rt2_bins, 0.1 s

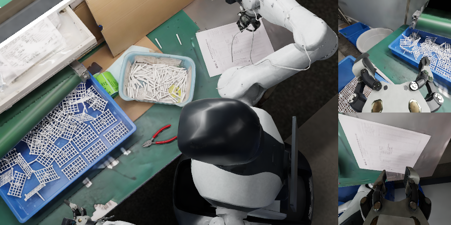R -39 -585 122, 0 0 -100, -82 -57 0, 50. L 562 250 203, 96 -13 -24, -13 -99 3, 120. Camera 183 245 1694, 3 -27 -96, -99 -11 0

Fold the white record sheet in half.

0 119 124 127 128 128 123 162 128 128 128 128 128 128 0
